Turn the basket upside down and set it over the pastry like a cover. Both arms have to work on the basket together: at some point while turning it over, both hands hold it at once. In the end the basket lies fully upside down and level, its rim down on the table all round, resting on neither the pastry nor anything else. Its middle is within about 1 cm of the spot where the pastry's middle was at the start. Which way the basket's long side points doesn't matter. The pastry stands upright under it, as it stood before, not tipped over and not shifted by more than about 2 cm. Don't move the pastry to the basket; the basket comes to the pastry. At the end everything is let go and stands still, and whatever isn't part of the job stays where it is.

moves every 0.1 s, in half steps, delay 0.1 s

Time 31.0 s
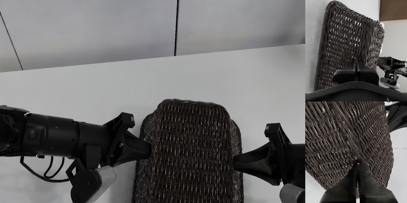C549 R530629330421553531456416531000 L498630334584552518551414507000

R491512503496502514500 L551472484493508479500
R490506500498500514500 L547472481497510479500
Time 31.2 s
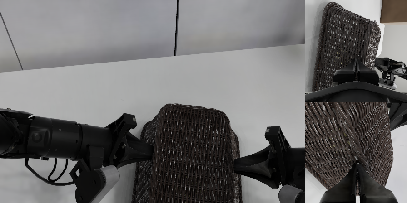C549 R530632331421553532457416533000 L498631335584551518550414510000

R490498500500500514500 L547466481499512480500
R490502498498500512500 L548466477499514480500
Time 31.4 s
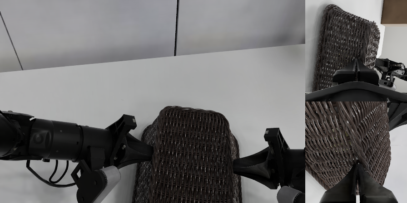C549 R530632331420551532459415532000 L498633335584551519550414511000

R492506497498500510500 L549468473499514480500
R493510495497500508500 L551468474499514480500
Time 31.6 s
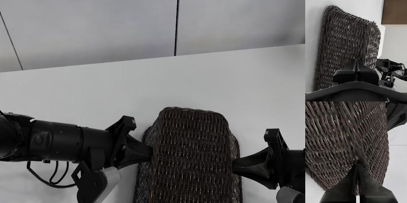C549 R530633331420550533460414532000 L498633336584551520550414510000

R493514495497498508500 L551474474499514482500
R493516493495498505500 L551476470497514481500
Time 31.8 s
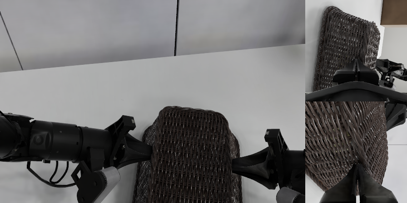C549 R530633332419548534462413531000 L498633336584550521549414510000

R493516493493498503500 L552476468497516483500
R495516491492498501500 L552474466495516483500
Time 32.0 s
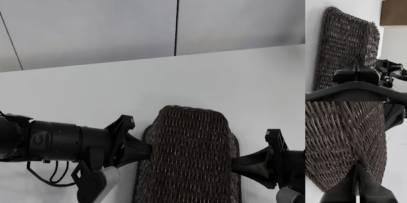C549 R530632332418547534463412530000 L498633337584550521549413509000

R496516489492498501500 L552474466495516483500
R496516489492498501500 L552474466495516483500
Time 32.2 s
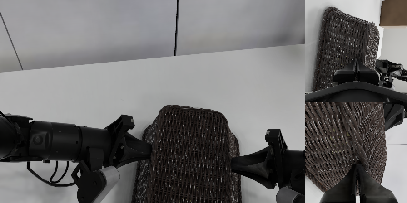C549 R530632332418546534463412530000 L498633337584549521548413509000

R496516489492498501500 L552474466495516483500
R496516489492498501500 L552474466495516483500
R496516489492498501500 L552474464494516485500
R496516489492498501500 L552474464494516485500
R497516491494498499500 L543478468496514487500
R501514492494498499500 L535482473496512487500
R503514492 L528486478498510490500
R505512493 L521490483497508491500
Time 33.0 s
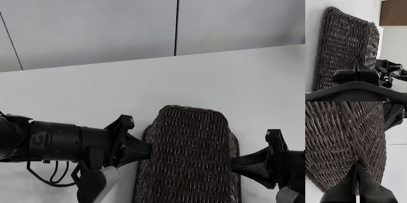C549 R530632332418546534463412530000 L498633337584549521549413509000

R507512495496500499500 L514494486497506493500
R509512495 L510496487497506493500
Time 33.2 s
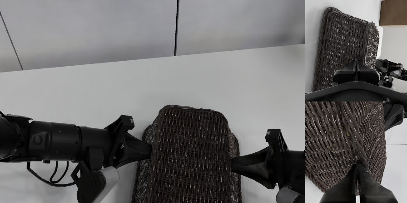C549 R530632332418546534463412530000 L498633337584549521549413508000

R511512496 L506498489497504495500
R510510498 L501500492497502495500
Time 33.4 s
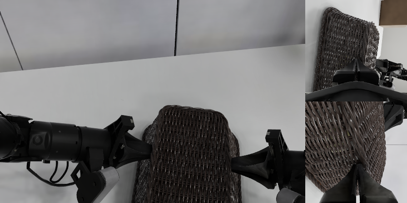C549 R530632332418546534463412529000 L498633337585549521549413507000

R512510498496502501500 L497502493
R512510500 L492504497494500497500
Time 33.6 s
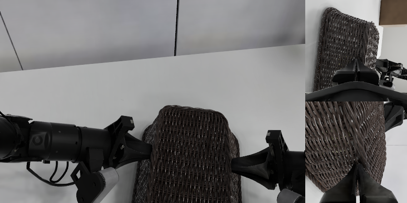C549 R530633332418546534463412529000 L497633337585549521549413507000

R512508500 L492504499494498497500
R512508500 L494502497
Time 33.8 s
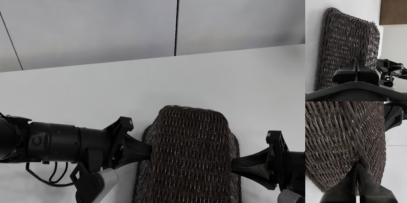C549 R530633332418546534463412528000 L497634337584549521549413507000

R512508500 L496498497
R510508500 L498496500
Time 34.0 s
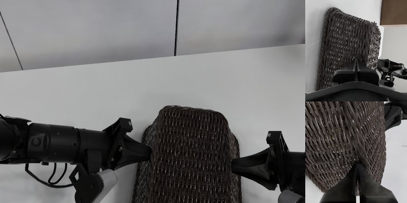C549 R530633331418546534463412528000 L497634336584550521549413507000

R510508502 L498496500
R508506501 L498494500
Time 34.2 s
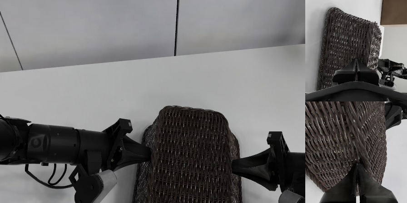C549 R530633331418546534463412529000 L497635336584550521549413508000

R506504501 L498492500
L500492502
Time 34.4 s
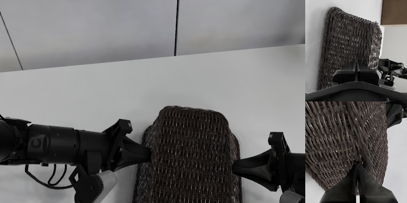C549 R531634332418546534463412530000 L497635336584550520549413508000

L500494502
L500494502
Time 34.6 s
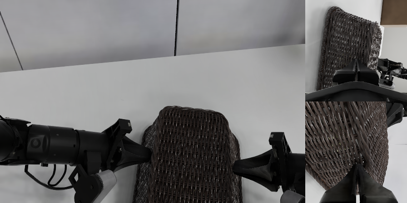C549 R531634332418546534463412531000 L497635336585549520548413510000

L500494502
L500496502
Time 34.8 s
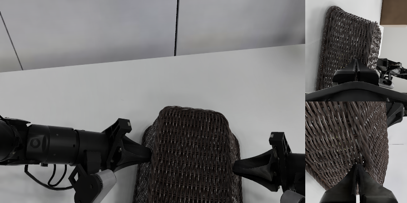C549 R531634332418546534463412531000 L497634336585549520548413510000

hold
hold
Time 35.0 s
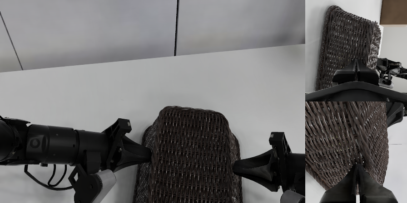C549 R531634332418546534463412531000 L497634336585549520548413510000

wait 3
R492498501 L508496501
R486498500 L516494499
R488500502 L514496500
R488500498 L515494496
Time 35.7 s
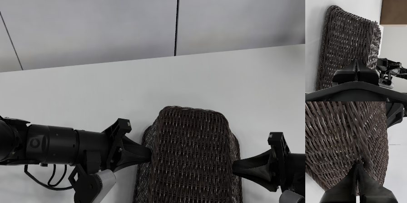C549 R530634332418546534464412531000 L497634336585549520548413510000

R485500494 L520494489
R485500492 L520494487
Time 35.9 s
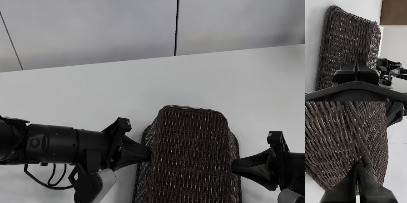C549 R530634332418546535464412531000 L497634336585549521548413510000

R487500490 L520496479
R488500484 L519498471
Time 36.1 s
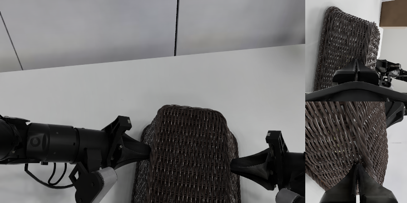C549 R530634332418546535464412532000 L497633337584549522548413510000

R490500484 L517502468
R492500487 L516502472500506500500
